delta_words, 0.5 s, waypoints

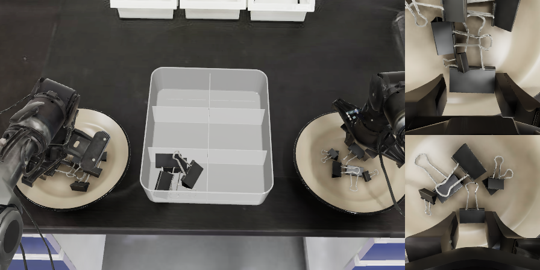R 318 809 483, 7 99 15, -63 -7 77, 30. L -285 802 448, -29 95 6, -33 -4 -94, 49. Camera 853, 1 84 53, 100 -1 0

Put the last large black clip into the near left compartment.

R left 81 up 52 near 14 tipaway 3 ccw 18 close 3 L right 17 up 88 away 17 tipaway 12 cw 2 close 5
